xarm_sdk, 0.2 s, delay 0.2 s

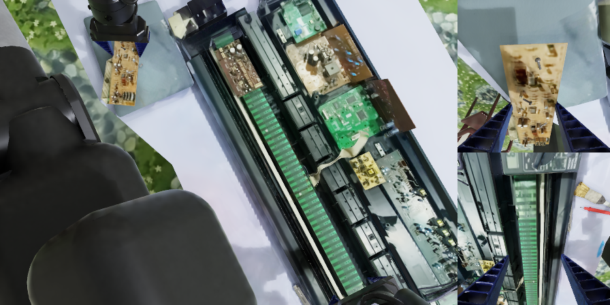R 333 -220 161, 7 9 -99, -100 0 -7, 77. L 134 485 94, -10 -16 -98, 88 -48 -1, 62. Camera 151 -15 1227, 8 15 -99, 89 -45 0
right.set_servo_cartesian([332.5, -220.0, 161.4, -175.8, 5.4, -89.6])
right.set_gripper_position(637)
left.set_servo_cartesian([134.4, 485.3, 93.9, -179.4, 10.6, 61.4])
left.set_gripper_position(510)

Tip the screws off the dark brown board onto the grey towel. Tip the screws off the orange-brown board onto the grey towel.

right.set_servo_cartesian([332.6, -219.7, 161.5, -175.8, 5.5, -89.6])
right.set_gripper_position(646)
left.set_servo_cartesian([120.2, 525.5, 90.2, -169.3, 12.3, 61.9])
left.set_gripper_position(180)
